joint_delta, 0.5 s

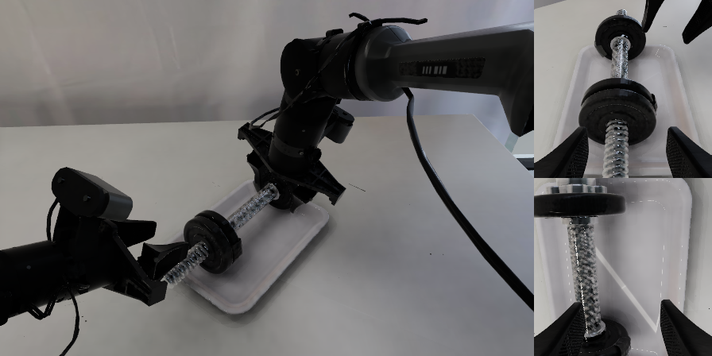R joints 30 116 -91 6 52 66, 400 -51 124, 27 16 -95, -58 -76 -29, 54. L joints -36 81 -21 11 -30 -13, 295 100 135, 71 -54 -46, -61 -79 0, 55. Camera -10 -43 462, 79 2 -61, 0 -100 -4

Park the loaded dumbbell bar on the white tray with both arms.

R497494500503489495501 L500500500500500500501
